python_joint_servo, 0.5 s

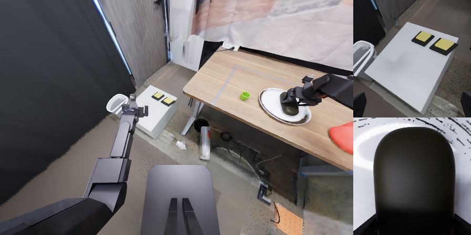R joints -54 63 69 -51 -86 -6 59, 569 -611 28, 19 -8 -98, -34 -94 1, 67. L joints 5 -9 0 85 0 1 -34, 601 279 -52, 83 11 -54, 2 -99 -16, 99. Torso joints 40. Base. Camera 218 23 471, 50 0 -87, 0 -100 0
right.servo_j([-0.942, 1.091, 1.201, -0.888, -1.505, -0.101, 1.036])
right.gripper.move(0.067)
left.servo_j([0.084, -0.160, -0.007, 1.490, -0.005, 0.017, -0.587])
left.gripper.move(0.099)
torso.move(0.040)
base.move(0.000, 0.000, 0.000)

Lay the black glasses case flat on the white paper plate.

right.servo_j([-0.942, 1.090, 1.202, -0.888, -1.505, -0.103, 1.036])
right.gripper.move(0.100)
